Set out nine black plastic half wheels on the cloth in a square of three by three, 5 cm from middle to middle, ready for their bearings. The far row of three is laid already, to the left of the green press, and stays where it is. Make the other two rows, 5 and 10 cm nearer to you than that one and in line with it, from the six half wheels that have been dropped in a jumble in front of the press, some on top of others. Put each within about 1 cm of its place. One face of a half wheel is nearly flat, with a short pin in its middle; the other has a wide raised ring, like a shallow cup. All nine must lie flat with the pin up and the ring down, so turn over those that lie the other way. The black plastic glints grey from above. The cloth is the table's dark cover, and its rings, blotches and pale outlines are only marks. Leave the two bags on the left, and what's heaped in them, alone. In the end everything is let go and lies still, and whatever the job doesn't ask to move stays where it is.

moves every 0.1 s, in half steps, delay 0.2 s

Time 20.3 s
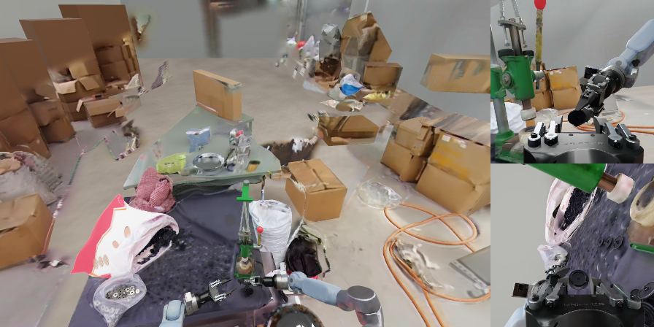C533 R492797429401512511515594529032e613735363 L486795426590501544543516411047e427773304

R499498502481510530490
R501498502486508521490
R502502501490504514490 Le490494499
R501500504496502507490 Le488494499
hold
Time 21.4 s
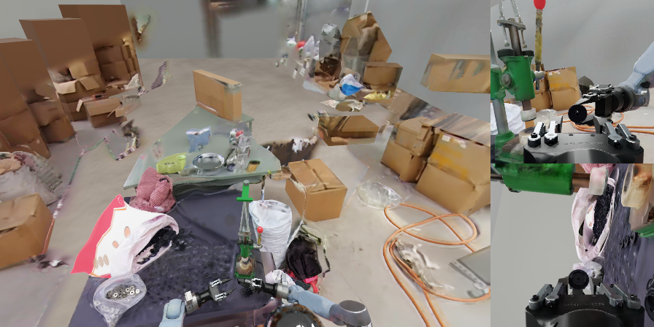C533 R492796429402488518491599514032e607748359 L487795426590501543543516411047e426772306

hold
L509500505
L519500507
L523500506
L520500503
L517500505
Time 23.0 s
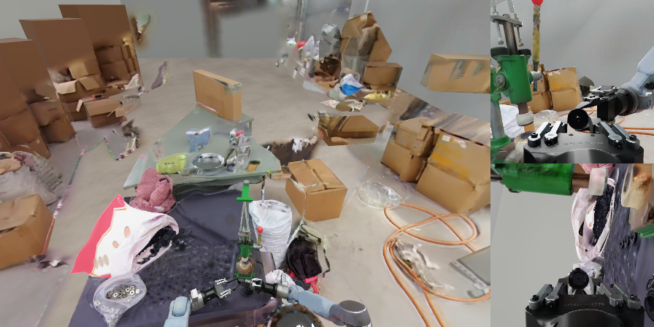C533 R492796429402488518491599514032e607748358 L493795429590501544543517411032e428773308

L502500499500500500491
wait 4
R499500498500500500514
R499500498500500500514
R500500500500500500510
R503500503
hold
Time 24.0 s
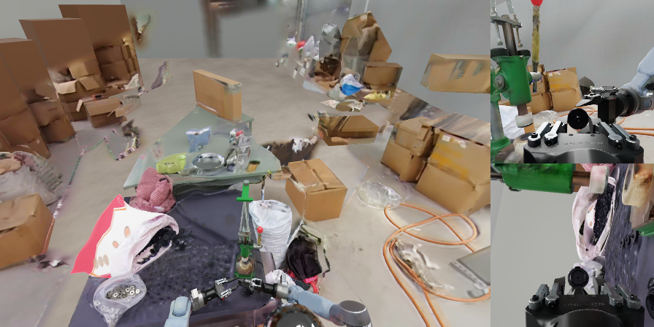C533 R491795429402488518490599513044e609747358 L493795429590500543543517411032e427773308

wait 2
R508502500501506490500 L482506497494500513490
R515504500500512477500 L467508493489502526490
R518496495500516469500 L449500498487504540490
R513490489502518463500 L443502503484506550490
R511490484502518461500 L441496513484506552490
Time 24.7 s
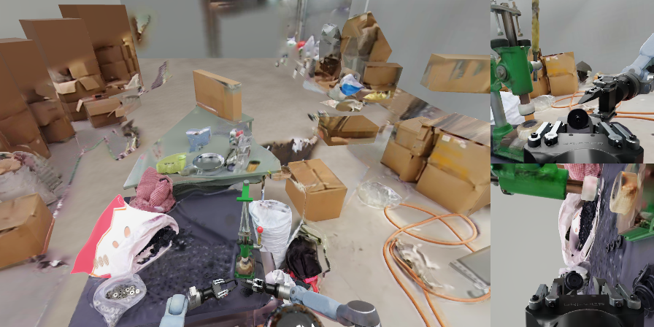C533 R496800431404506527510599513044e617742356 L487799427589521541539516409032e421768308

R509492482502518461500 L442500515484506550490
R509500482501518459500 L443504518484508550490
R511506484501518459500e523478492 L443506520482508551490
R508504486502518461500e508488500 L443504526484506552490
R509508488502520461500 L441508525484504552490
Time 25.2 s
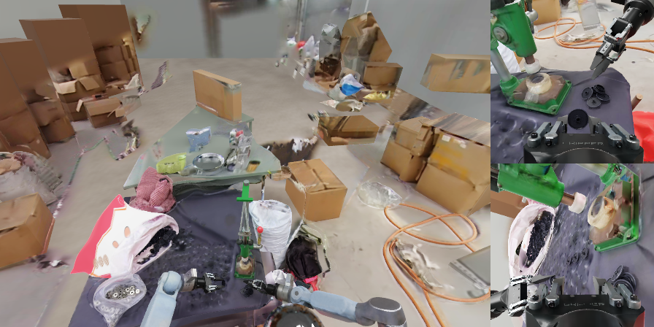C533 R503802430422542546551586509044e630731355 L470802430569566529526514404032e410753318

R507510489503520459500 L441512525482506549490
R503512490501520459500 L443514526482506549490e506434585
R501516490501518457500 L445518526480504550490e516430587
R502516494503518457500 L441522525479506552490
R501518496502516463500e425506540 L456524523483506545490
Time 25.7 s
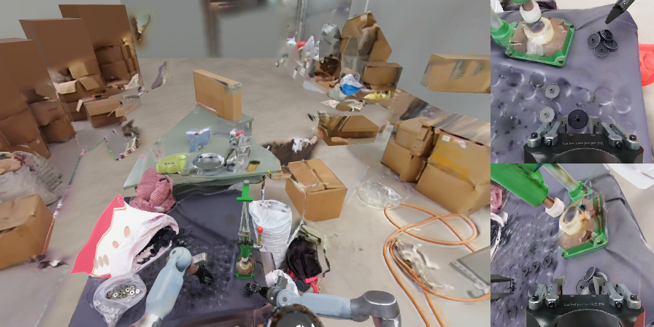C533 R508807429456566560581558495044e623728361 L454808435531594512516507402032e411740337

R499516498500514469500e427512532 L466524520486504538490
R501512502502514478500 L478522511491502526490e527462547
R495506503502508486500 L490516508493500519490e516462533
R501506504500504492500 L487506503497500512490
R501500504
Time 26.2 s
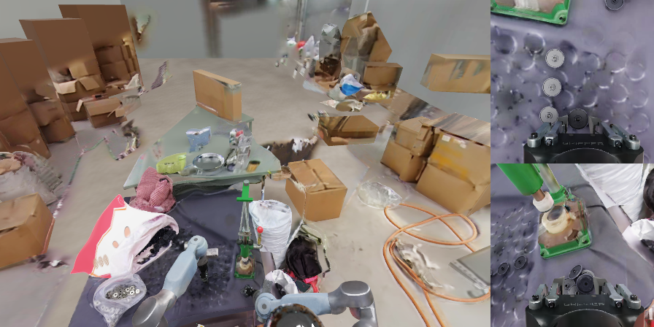C533 R508811428482574565592536485044e608728369 L446814438501600500512499401032e418731351

hold
hold
hold
R504512501499500496500 L500510500
R506526500498500491500 L501520496
R504530499 L500526492
